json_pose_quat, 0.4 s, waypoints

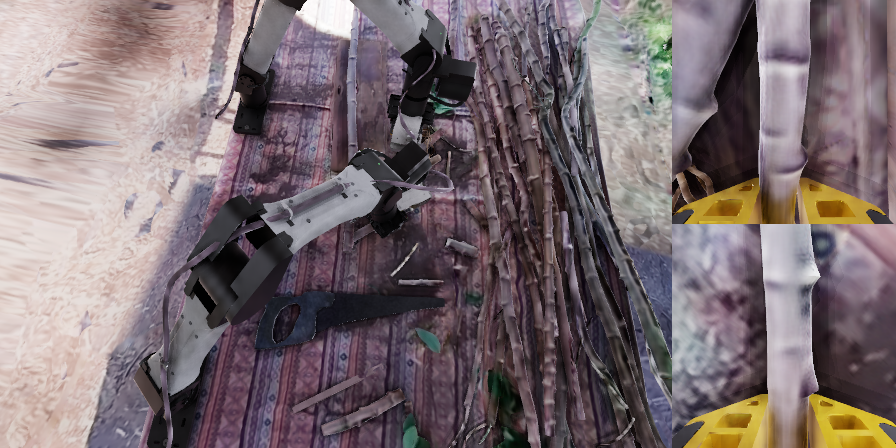R 347 44 23, 19 13 -97, 60 -80 1, 16. L 378 270 18, 0 -10 -100, -100 10 -1, 15. Camera 274 -247 729, -4 35 -93, 99 12 0
{"right": {"position": [0.347, 0.044, 0.023], "rotation": [0.034, -0.942, -0.313, -0.112], "gripper": 0.016}, "left": {"position": [0.378, 0.270, 0.018], "rotation": [0.031, 0.671, -0.740, 0.037], "gripper": 0.015}}

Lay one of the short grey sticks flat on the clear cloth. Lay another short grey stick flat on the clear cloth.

{"right": {"position": [0.356, 0.052, 0.029], "rotation": [0.030, -0.943, -0.313, -0.111], "gripper": 0.002}, "left": {"position": [0.374, 0.270, 0.014], "rotation": [0.037, 0.671, -0.740, 0.032], "gripper": 0.002}}
